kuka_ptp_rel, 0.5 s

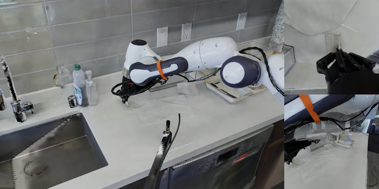R joints 23 58 21 -60 -19 129 10, 671 504 32, 16 19 -97, -54 84 7, 8. Camera -394 671 777, 81 -20 -55, -24 -97 0

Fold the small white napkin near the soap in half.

PTP_REL {A1 -0.12, A2 0.27, A3 0.25, A4 0.34, A5 -0.07, A6 -0.22, A7 -0.04}
GRIP(0.0)
